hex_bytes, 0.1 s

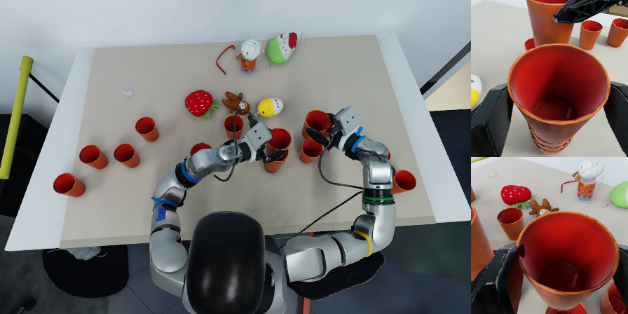R 226 650 367, -62 35 70, 75 0 66, 67. L 112 661 314, 83 36 42, 45 -2 -89, 65. Camera 872, 0 93 38, 100 0 0

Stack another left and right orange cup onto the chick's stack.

80080080080080080053780180D80B7F38027FC53A
